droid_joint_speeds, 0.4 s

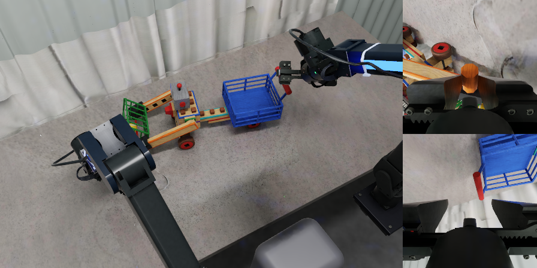R joints 6 84 52 -23 18 31, 367 -273 236, 55 -24 -80, 49 87 7, 78. L joints 8 135 78 -14 46 7, 454 191 79, 28 -69 -67, 22 73 -65, 22. Camera -169 354 1037, 51 -29 -81, -51 -86 -1

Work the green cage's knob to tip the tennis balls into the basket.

[0.00, 0.00, 0.00, 0.00, 0.00, 0.00, 0.06, 0.15, 0.10, 0.26, -0.30, 0.05, 0.20, 1.00]
